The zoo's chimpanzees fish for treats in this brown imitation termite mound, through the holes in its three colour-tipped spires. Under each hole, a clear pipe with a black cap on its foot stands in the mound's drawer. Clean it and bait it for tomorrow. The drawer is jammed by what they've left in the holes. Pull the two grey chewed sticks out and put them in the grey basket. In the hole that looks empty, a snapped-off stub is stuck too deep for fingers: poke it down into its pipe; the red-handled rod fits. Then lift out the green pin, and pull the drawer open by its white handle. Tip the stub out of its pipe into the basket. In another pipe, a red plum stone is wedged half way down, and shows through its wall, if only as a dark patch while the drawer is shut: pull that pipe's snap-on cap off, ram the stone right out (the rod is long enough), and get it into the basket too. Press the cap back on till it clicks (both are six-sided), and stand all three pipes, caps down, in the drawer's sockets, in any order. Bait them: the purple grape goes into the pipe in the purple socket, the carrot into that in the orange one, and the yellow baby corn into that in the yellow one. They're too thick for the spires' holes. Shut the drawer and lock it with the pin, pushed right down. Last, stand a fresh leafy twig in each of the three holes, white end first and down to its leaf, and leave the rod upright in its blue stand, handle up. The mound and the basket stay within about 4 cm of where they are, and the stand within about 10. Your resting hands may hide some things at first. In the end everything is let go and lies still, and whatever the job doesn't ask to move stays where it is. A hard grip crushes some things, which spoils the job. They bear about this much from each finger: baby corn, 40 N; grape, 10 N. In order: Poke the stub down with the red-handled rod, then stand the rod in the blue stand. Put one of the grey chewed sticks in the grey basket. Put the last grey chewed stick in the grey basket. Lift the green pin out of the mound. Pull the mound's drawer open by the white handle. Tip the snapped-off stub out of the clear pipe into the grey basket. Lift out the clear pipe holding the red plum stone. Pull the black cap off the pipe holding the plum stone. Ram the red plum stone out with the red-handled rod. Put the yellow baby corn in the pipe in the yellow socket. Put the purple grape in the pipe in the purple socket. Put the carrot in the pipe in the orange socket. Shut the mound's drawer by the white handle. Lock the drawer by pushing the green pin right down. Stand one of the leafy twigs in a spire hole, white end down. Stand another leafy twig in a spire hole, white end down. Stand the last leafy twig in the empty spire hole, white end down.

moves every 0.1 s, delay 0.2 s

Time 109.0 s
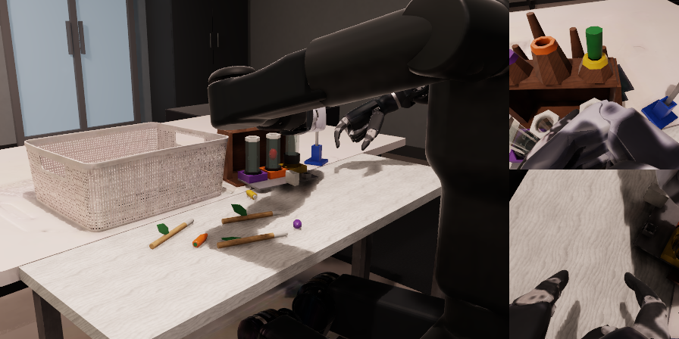C517 R560574539472574439409501542053e650541530 L525564542451552569583505555028e496532440

L502508500
L502507500
L502508500
L502508500e503511498
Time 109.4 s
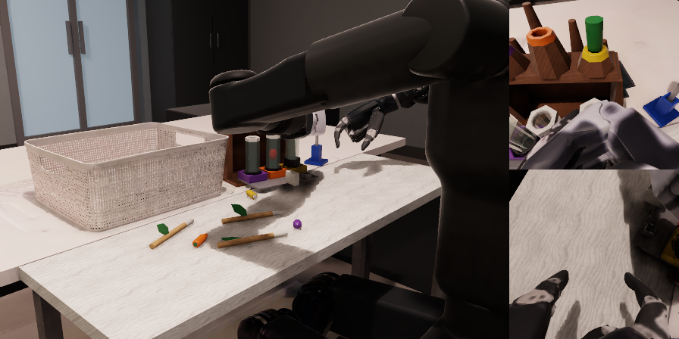C517 R560574539472574439409501542053e650541530 L525567542451553569583505555028e497534440

L502506500e503510498
L501504500
L501502499
hold
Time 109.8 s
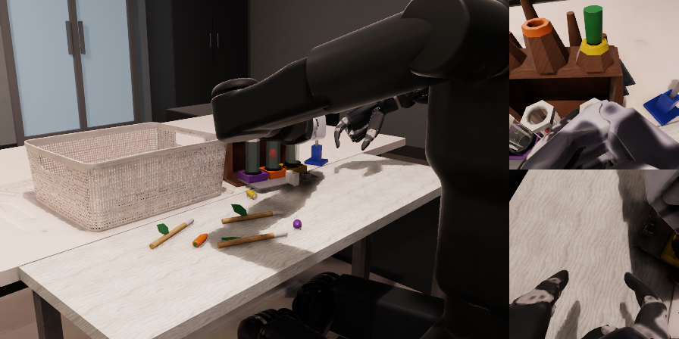C517 R560574539472574439409501542053e650541530 L526569542451553569583504555028e498537440

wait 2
L500500500500500500524
L500500500500500500524
L500500500500500500518
L501501500500500500506
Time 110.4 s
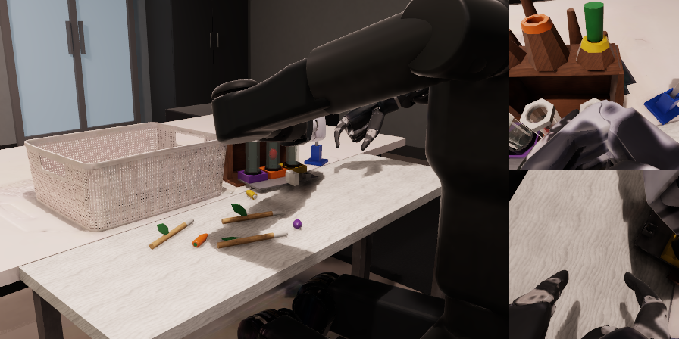C517 R560574539472574439409501542053e650541530 L525570542451553569583504556033e498538439

hold
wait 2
L506501488
L512501476499500501500
L500502469
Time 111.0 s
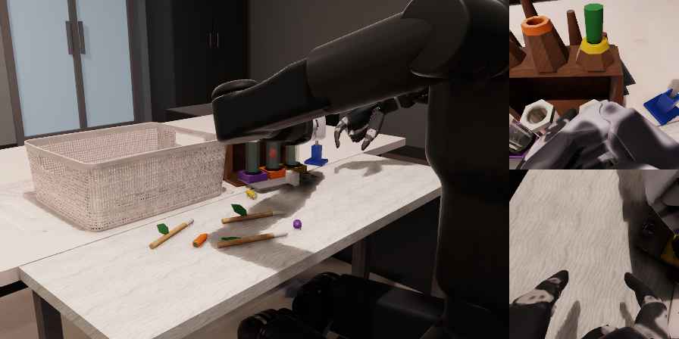C517 R560574539472574439409501542053e650541530 L526569542451553569583504556039e497538439

L481505468500500501500
L477505478
L472507485499499501500
L467505489500499502500
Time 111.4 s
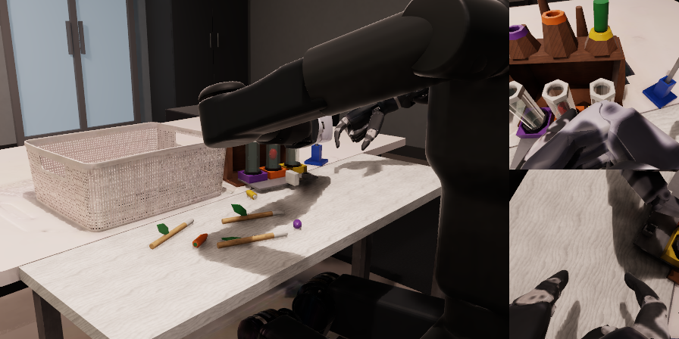C517 R560574539472574439409501542053e650541530 L526569532451552570584505555039e493538433

L472502502
L477500514500498500500
L488498515
L495497511
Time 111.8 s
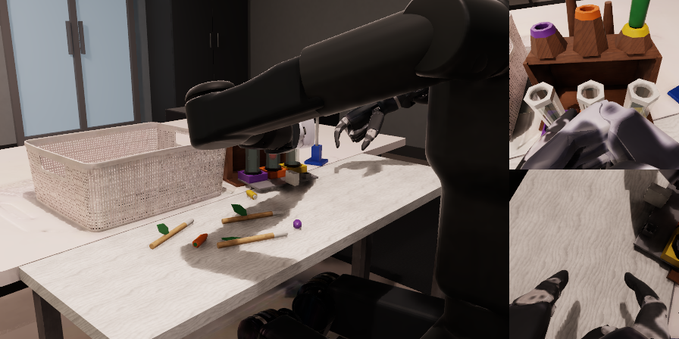C517 R560574539472574439409501542053e650541530 L516571530450552569583507555039e489537428

L498497507e504505502
L497498506e503506501
L498500503500500499460
L500503500499500500460
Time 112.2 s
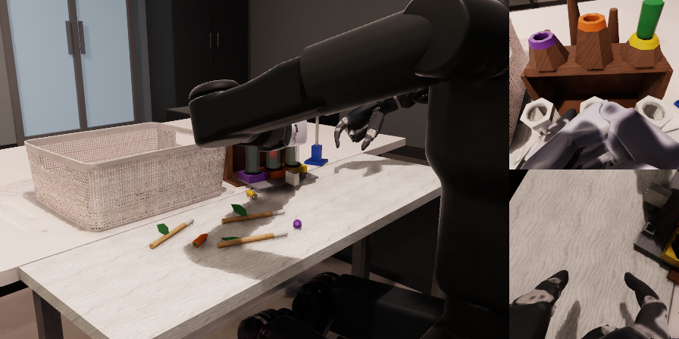C517 R560574539472574439409501542053e650541530 L514569534450551570583506555039e490537430

L500502500500500500478
L500502500500500500478
L500502500500500500478
L499499498
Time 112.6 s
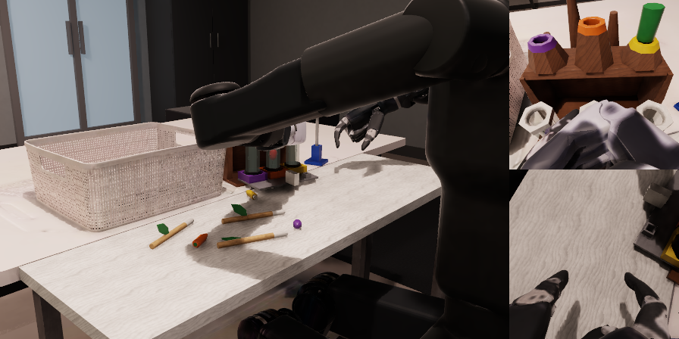C517 R560574539472574439409501542053e650541530 L513569534450551570583506555028e491538430

L498496498499499500490
L498493498
L499491499
L500488500
L500486501
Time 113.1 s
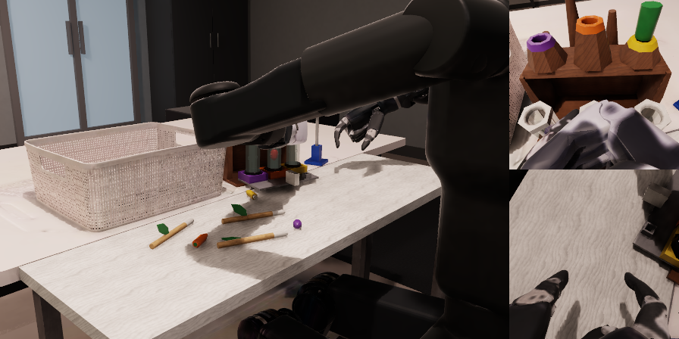C517 R560574539472574439409501542053e650541530 L514569534450552569583507555028e491537430

L499485501
L500485501
L499486501
L499486501
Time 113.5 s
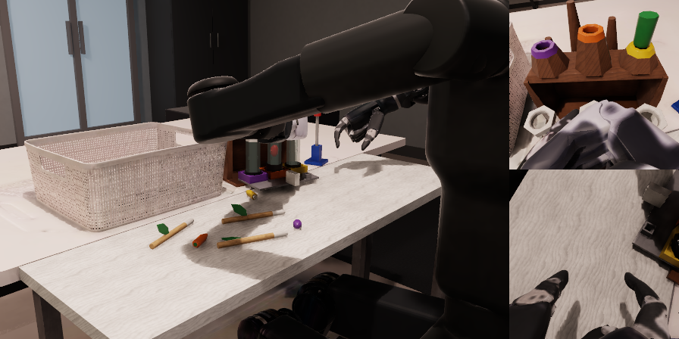C517 R560574539472574439409501542053e650541530 L514566534450552569583507555028e490535430

L498489501
L498492501
L498494501
L498495501
